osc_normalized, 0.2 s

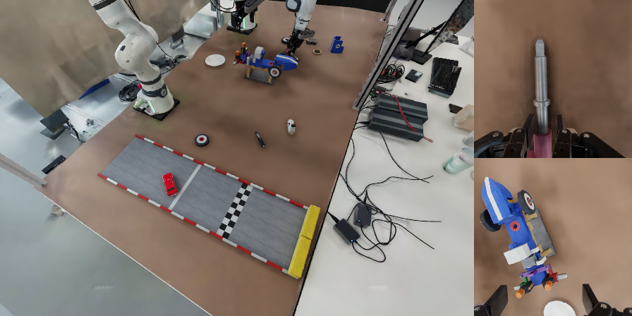R 336 -139 355, 0 23 -97, -28 -94 -22, 88. L 460 329 25, -11 -12 -99, -54 -83 16, 29. Camera 846 -1128 869, -28 48 -83, 87 49 -2

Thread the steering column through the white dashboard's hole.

[0.000, 0.000, 0.000, 0.000, 0.000, 0.000, -0.99, -0.002, 0.002, -0.002, 0.000, -0.005, -0.005, 0.32]
